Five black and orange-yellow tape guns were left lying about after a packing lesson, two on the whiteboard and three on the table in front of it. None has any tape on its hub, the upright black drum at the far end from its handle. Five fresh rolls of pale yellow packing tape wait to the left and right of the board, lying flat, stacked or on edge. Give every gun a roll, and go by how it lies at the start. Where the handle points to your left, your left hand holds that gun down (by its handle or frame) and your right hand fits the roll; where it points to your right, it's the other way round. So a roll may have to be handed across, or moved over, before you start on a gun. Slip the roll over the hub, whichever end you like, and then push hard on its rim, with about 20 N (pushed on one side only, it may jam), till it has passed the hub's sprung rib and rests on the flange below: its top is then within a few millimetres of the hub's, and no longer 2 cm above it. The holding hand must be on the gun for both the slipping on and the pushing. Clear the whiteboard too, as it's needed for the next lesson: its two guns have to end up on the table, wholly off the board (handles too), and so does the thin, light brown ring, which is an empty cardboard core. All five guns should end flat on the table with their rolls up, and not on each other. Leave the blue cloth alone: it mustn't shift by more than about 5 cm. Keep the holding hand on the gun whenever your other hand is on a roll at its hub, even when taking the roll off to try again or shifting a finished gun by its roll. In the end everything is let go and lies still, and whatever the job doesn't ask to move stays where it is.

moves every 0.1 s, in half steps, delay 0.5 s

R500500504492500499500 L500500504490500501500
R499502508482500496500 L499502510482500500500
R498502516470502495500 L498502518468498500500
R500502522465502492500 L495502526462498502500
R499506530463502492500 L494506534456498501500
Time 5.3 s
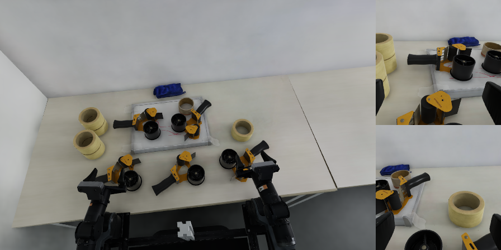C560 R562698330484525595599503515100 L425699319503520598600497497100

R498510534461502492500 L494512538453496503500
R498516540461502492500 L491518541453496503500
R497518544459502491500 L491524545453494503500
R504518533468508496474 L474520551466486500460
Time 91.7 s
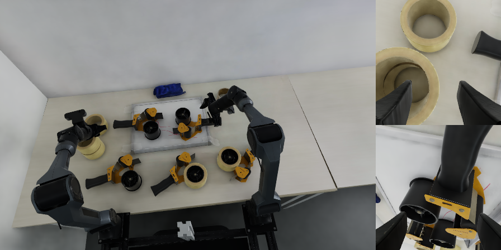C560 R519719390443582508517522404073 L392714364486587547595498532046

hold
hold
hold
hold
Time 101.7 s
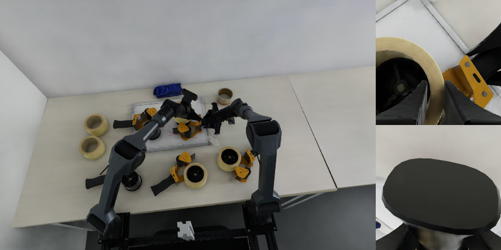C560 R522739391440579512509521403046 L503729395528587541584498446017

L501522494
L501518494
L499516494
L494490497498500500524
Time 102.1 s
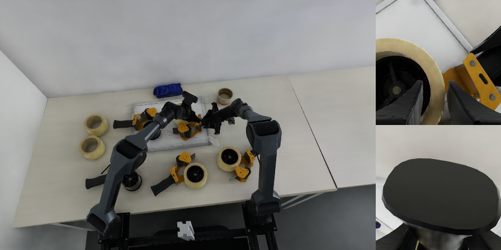C560 R522739391440579512509521403046 L503730395528586542584499446035

L492462501498500500524
L477446507498496500535
L464434514496492500525
L462446518498490500511
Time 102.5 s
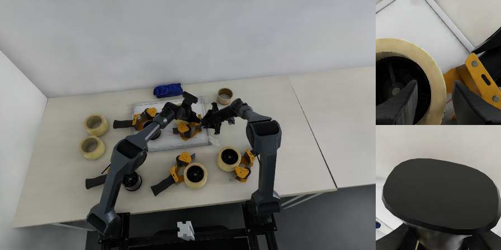C560 R522739391440579512509521403046 L503732395528587541584499445035

L468464515498490500500
L477478509498490500500
L479484508498492502500
L481484508500492502500
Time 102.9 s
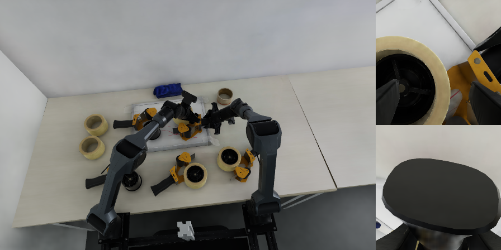C560 R522739391440579512509521403046 L500728396527588540584499446082

L479486508500492502500
L479488508500492502500
L483488506
L490488503
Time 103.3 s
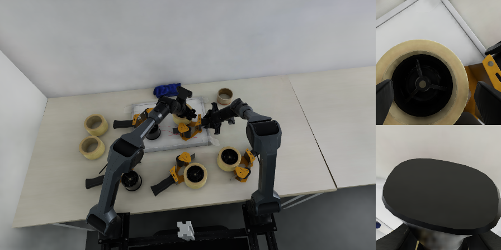C560 R522739391440579512509521403046 L496725398525588539586498450082

L494488501
L494488501
L496488502
L496488502
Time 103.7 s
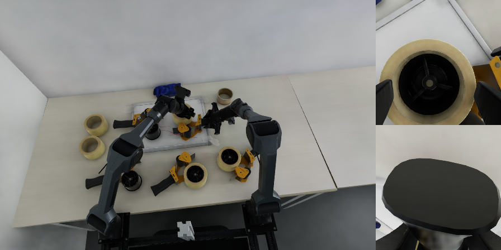C560 R522739391440579512509521403046 L494725399523589540588498452082

L496488502
L498490502
L498492502
L500492502
L500494500
hold
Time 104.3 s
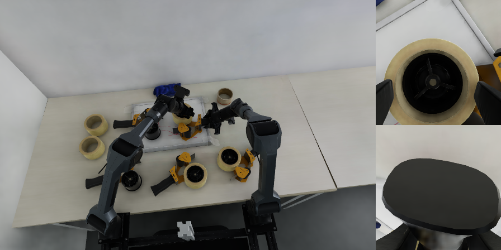C560 R522739391440579512509521403046 L493725399522589540588499453082

hold
hold
hold
hold
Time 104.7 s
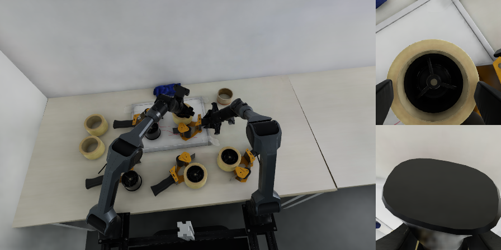C560 R522739391440579512509521403046 L493724399522589540588499453082

L498514498
L494524497
L496534500
L498536502
L500534502
L500534502
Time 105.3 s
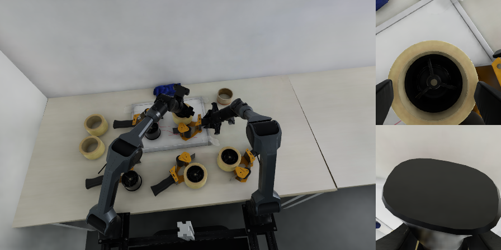C560 R522739391440579512509521403046 L493724399522589540588499453082

L500536498
L498534496
L499538494
L497544494494502501500
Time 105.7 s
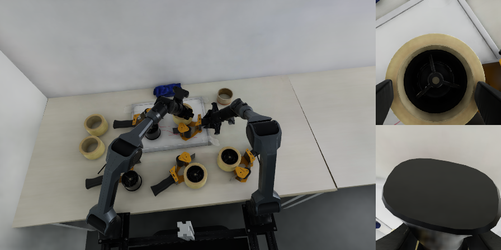C560 R522739391440579512509521403046 L492727399522588541589499454082

L497548492494502503500
L497552492494502503500
L497550490492502503500
L495550489492502503500
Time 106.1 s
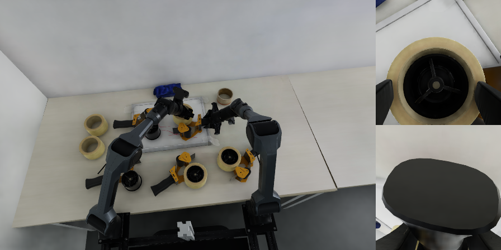C560 R522739391440579512509521403046 L493728400523587543589499454082

L495548487489502505500
L495548487489502505500
L495548487489502505500
L495548487489502505500
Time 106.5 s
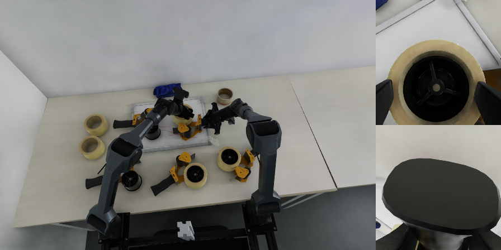C560 R522739391440579512509521403046 L493728401524586544589499454082

L495544487490500503500
L495538487492500503500
L495534489492500503500
L495534489492500503500
L495530489492500503500
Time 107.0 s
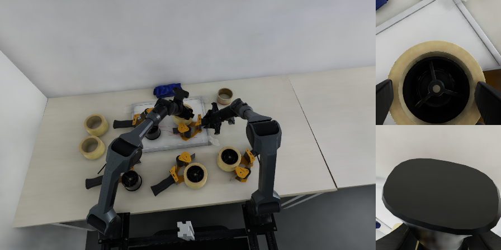C560 R522739391440579512509521403046 L493729401524586544588499453082

L495528489492500503500
L497514492
L499510494
L499510494
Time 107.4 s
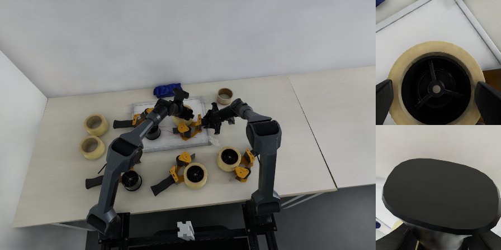C560 R522739391440579512509521403046 L493730401524587544588499453082

L498510496
L499510494
L499510494
L499510494
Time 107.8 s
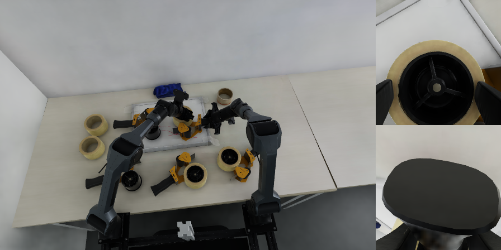C560 R522739391440579512509521403046 L493732400524587542589498454082

L499510494
L499510494
L499510494
L499510494
L498480496
L499452494
L483428492498498502500
L470406497502496500500
L463384506508492497500
R500486500 L448378512515488496500
R500474500 L436380513519486494500
R500462500 L424390510519484494500
R498462500 L444406512519488494500
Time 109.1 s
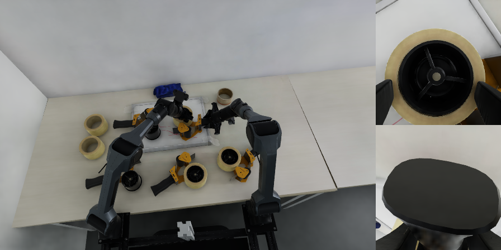C560 R522739391440579512509521403046 L490732396520592534588498453082

R496442504 L446408514521488494500
R495422508 L440404515521486494500
R493406509 L430398514521484494500
R492414515506502505490 L446404518523488495500
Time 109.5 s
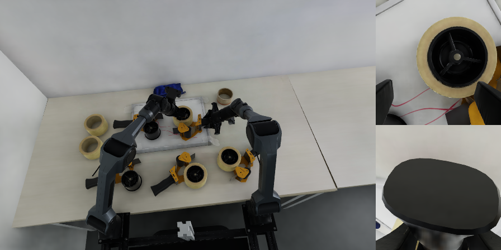C560 R523738390441580511510520403046 L479724395517593534591497459082

R492406519507504507490 L442406516523486495500
R491402523507506507490 L440408513521486496500
R489398523509506509490 L442408512521486496500
R489400523511506509490 L446410514521488496500
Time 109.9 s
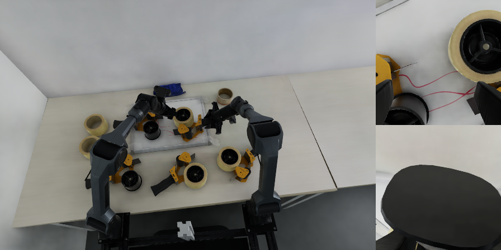C560 R523734388443582507513517402046 L469720393515593534594497466082

R489416523511506509490 L464418512521490496500
R491424523509506507490 L471422511520492498500
R491430523509508507490 L475424511520494498500
R491430523511508509490 L476424513520494498500
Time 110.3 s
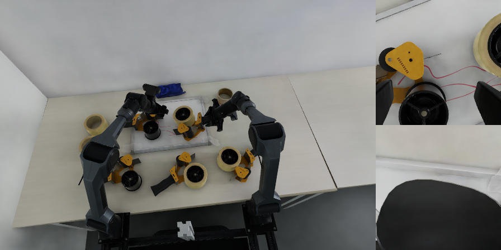C560 R524726387443582505514515402046 L459715393513592536596497473082

R489430525511508509490 L478426514518494498500
R489432525511506509490 L480426514518494498500
R491432525511506509490 L483426512518494498500
R491434523513506510490 L482426514520496498500
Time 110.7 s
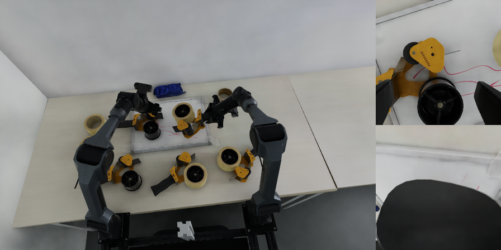C560 R524721388444582504514515402046 L453713392511592537597498477082

R491434523513508510490 L480426514520496498500
R491438525513508510490 L486428515520496498500
R491442525513508510490 L492432513520498498500
R491446525513508510490 L496434514520498498500
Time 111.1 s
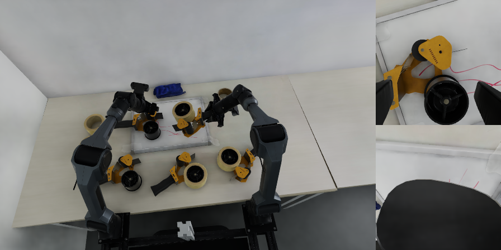C560 R523718388444582504514514402046 L450712392510592537598498480082

R491446525511508509490 L498434514520500498500
R491448525511508509490 L498432516520500498500
R491448525513506510490 L498432518520500498500
R492456521511506507490 L500442516518500498500
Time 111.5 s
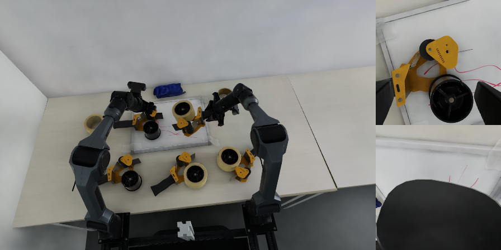C560 R523716388443582504514515402046 L448711392509592537598498481082

R494468515507504507490 L500460514512500499500
R495484509504504504490 L501478508508500501500
R500496504 L502492504
hold
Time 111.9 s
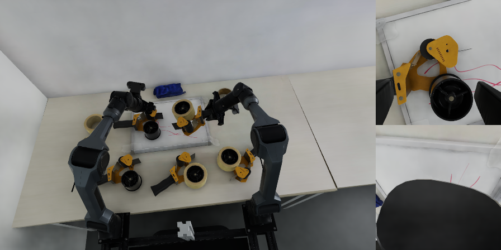C560 R523714389443582506513517402046 L447707392510591540598498481082

hold
hold
hold
R525502497500506500490 L474510497498492500463
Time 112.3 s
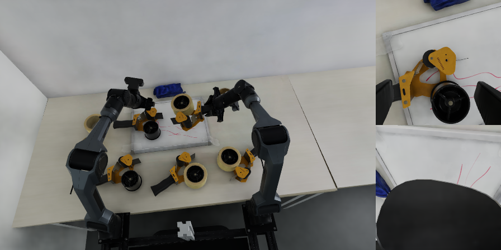C560 R522709390440580510511520403046 L447702394510589545598499481082

R549504497500512500490 L448520496496488500463
R570504490500518500490 L426530492496484500478
R580504485502520498490 L415536490494480499500
R581504477502518498490 L413536488494480501500
R550504483502510498490 L445524492496488500500
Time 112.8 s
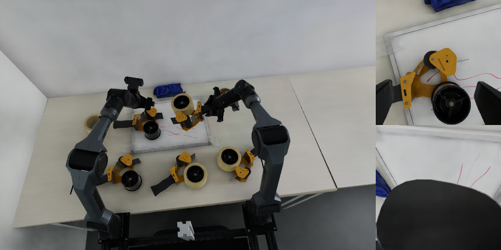C560 R523709390440580510510520402046 L447702394510589545598499482068

R549504479500510500490 L445524490496488500500
R555506474500514500490 L437526489496486500500
R568506465500516500490 L425532488494484499500
R553506478500512498490 L443526490494488499500
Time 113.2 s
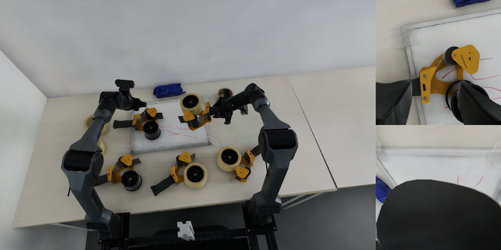C560 R535709387442580517499519402046 L434707393505590544600499492046

R556506486500514498490 L443526490494488499500
R564506489500518500490 L437534489494486499500
R576508486500522500490 L427540488494484499500
R555508490500514500490 L445536490494488499500
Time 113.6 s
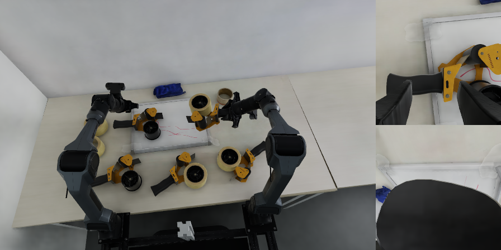C560 R545709383443579522490520402046 L423710392501590543600499501046

R556508504500514498490 L445538490492488499500
R559506515500518500490 L439542489490486499500
R572506520498522500490 L427548488490484499500
R554506518498516500490 L443538490492488499500
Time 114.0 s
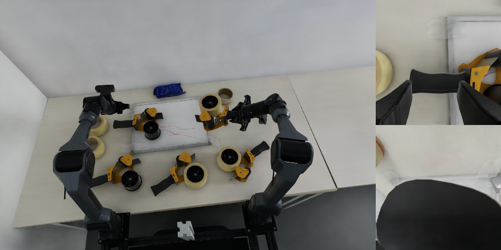C560 R555709381446579528479520404046 L412712391497590543599498510046

R555508526498516500490 L443536490494488499500
R558510535498516500490 L437536491494486497500
R568510542496520500490 L425542490492484497500
R551510530496514500490 L443534492494488499500
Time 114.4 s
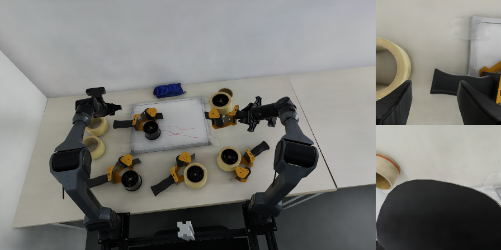C560 R565709382450579535469521407046 L402716390494592540598498519046

R550524524496512500490 L444532494494488499500
R552540520496512500490 L438532495494488497500
R562552523496514500490 L424536492494484497500
R558566519498514498490 L423538487492484497500
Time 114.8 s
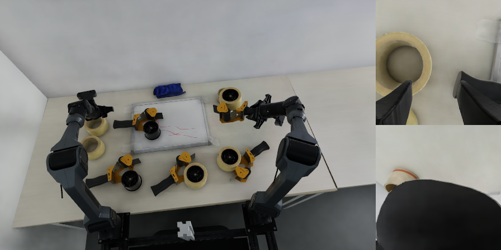C560 R575709387454579541459522411046 L391720389491592537596498528046

R553576514500512498490 L433536486492486497500
R537572508500508498490 L449532490492490497500
R522580498 L475524491492496497500
R509580493 L493520491492500497500
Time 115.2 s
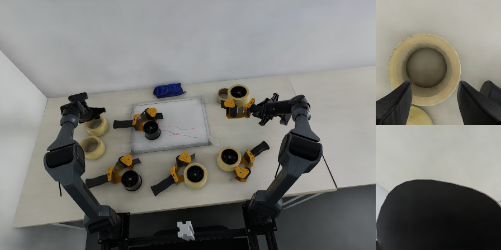C560 R583713390456579542452519415046 L380724388488593535593498536046

R501572492 L501516492494502497500
R501564492 L503516492494502497500
R503554492 L503516492494502497500
R503546490 L503516494494502497500
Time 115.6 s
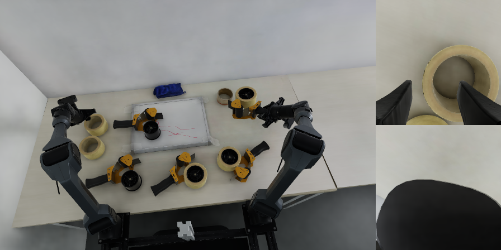C560 R591723393461579547445521419046 L370727388486593533590498543046

R499536490 L503514494
R497532488 L502508496
R495532487
R497536488496496502490
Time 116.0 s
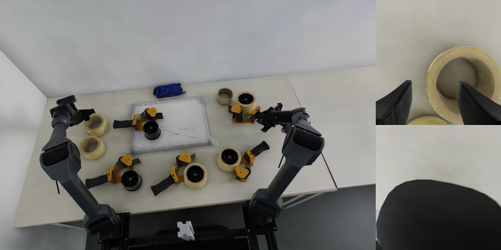C560 R592732393461579547445521419046 L370727387486593533590498543046

R498540486494496501490
R500544486494498501490
R500548484492498499490
R498546484492496499490
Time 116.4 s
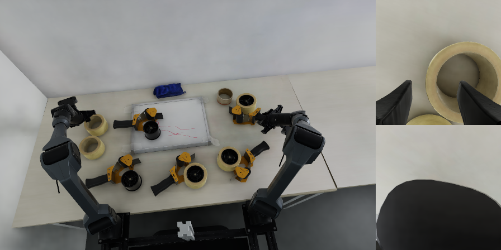C560 R593734393462579548445523420046 L370729387487594531591499542046

R496542483492496499490
R496542485490496499490
R496542485490496497490
R496540485490496497490
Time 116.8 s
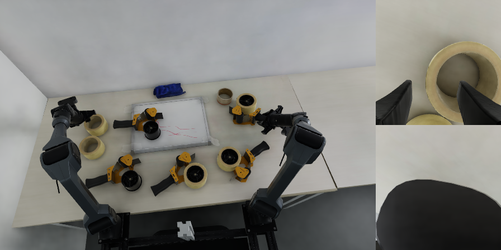C560 R593735392460577550444523420046 L370729387487594531591499542046

R496540485490496497490
R498536486492496497490
R495530487492494497490
R491520487494492497490
